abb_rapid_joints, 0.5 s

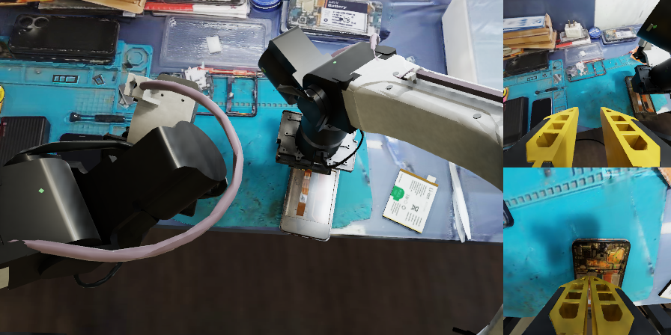R joints 37 109 70 -48 4 47, 282 -109 31, 8 -1 -100, -18 -98 0, 0. L joints -61 76 53 -33 -33 -37, 238 68 169, 71 -16 -69, -22 -97 -1, 28. Camera 2 0 702, 37 -4 -93, 2 -100 5
T_ROB_R: MoveAbsJ [37.1,108.9,70.0,-48.2,3.9,47.2], vmax, fine, tool0;
T_ROB_R: g_MoveTo 0.0;
T_ROB_L: MoveAbsJ [-61.3,75.7,53.1,-32.6,-32.8,-37.3], vmax, fine, tool0;
T_ROB_L: g_MoveTo 27.9;

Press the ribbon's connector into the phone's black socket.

T_ROB_R: MoveAbsJ [36.4,109.6,70.3,-48.2,3.8,46.2], vmax, fine, tool0;
